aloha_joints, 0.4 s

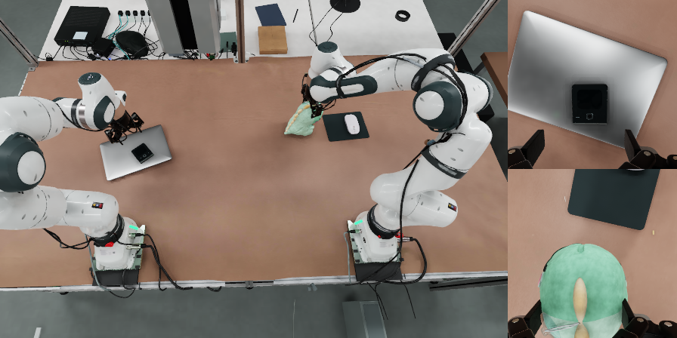R joints -26 20 51 -122 -21 133 110, 514 -293 148, -1 0 -100, -95 -32 0, 85. L joints -7 -18 0 -158 0 140 -47, 378 487 159, 0 0 -100, 65 -76 0, 89. Camera -292 -11 1208, 44 -2 -90, -3 -100 1
[-0.118, -0.306, -0.002, -2.751, -0.001, 2.444, -0.813, 0.99, -0.455, 0.345, 0.895, -2.130, -0.363, 2.322, 1.915, 0.94]

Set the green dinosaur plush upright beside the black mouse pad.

[-0.118, -0.306, -0.002, -2.751, -0.001, 2.444, -0.813, 1.00, -0.454, 0.343, 0.898, -2.130, -0.362, 2.320, 1.917, 1.00]
